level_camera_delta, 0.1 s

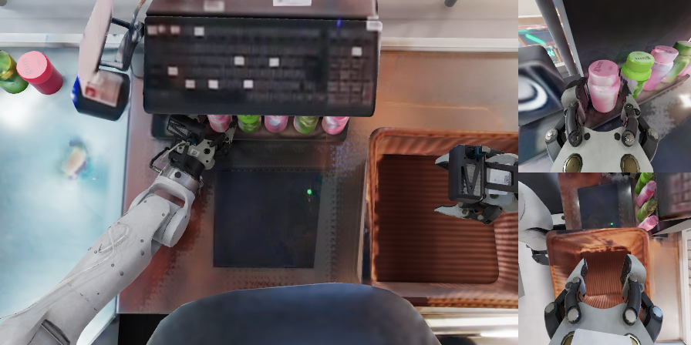R 276 686 148, -63 77 8, 13 0 99, 62. L -79 898 347, 45 9 89, 89 -2 -45, 57. Camera 958, 0 97 24, 100 0 0

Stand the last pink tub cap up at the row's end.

L490500486499500500499
